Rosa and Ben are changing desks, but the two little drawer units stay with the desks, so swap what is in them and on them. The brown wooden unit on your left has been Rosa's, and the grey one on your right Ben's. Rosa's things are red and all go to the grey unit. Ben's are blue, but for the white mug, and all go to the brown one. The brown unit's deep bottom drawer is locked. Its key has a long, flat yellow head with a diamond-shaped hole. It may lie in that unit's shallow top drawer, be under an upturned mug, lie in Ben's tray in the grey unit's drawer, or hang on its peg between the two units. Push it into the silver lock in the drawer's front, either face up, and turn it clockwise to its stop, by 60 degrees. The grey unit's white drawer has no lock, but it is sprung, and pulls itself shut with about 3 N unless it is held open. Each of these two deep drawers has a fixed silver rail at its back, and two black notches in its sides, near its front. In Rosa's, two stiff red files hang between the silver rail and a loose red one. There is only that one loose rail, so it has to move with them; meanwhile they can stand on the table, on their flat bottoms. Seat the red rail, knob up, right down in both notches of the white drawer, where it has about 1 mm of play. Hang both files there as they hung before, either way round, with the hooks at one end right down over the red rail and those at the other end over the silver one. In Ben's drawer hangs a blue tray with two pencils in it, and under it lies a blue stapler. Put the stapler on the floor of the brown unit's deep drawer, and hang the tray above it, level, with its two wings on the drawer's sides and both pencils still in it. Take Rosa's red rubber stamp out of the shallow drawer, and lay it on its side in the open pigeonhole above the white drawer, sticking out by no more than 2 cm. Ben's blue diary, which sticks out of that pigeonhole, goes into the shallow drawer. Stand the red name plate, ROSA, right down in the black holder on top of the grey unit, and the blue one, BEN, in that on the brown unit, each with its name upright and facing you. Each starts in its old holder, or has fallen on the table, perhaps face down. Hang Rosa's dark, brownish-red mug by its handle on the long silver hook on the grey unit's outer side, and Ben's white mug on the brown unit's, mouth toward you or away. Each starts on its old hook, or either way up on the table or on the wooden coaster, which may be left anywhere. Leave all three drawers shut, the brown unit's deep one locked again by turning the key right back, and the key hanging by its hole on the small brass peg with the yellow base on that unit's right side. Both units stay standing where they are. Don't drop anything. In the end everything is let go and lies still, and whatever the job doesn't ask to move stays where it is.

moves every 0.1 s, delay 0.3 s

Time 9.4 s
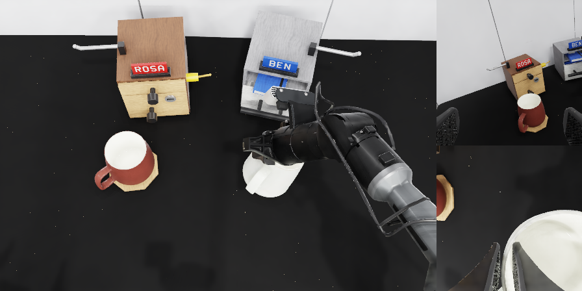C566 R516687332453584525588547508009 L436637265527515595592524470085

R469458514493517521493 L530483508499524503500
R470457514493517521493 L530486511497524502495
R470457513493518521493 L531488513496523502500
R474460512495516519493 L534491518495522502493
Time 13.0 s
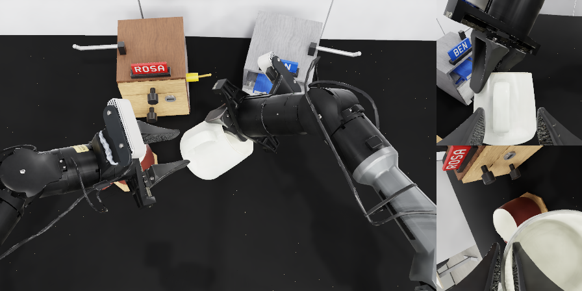C566 R497668338433568530557573462009 L487656320581546536534512407042

L502495503
L502495502
L501496502
L501498501
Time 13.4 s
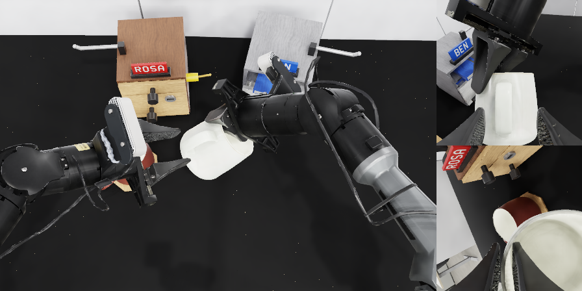C566 R497668338433568530557573462009 L487656320581545536535512407042

hold
hold
hold
L506506504500497500500
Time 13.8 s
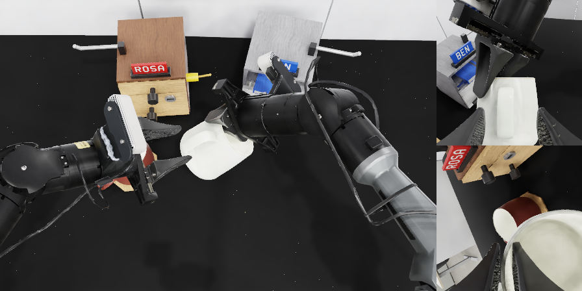C566 R497668338433568530557573462009 L488655321582544536535511407042

L512511507500495500500
L511511506499495500500
L511513504499497500500
L511512503
L512511503
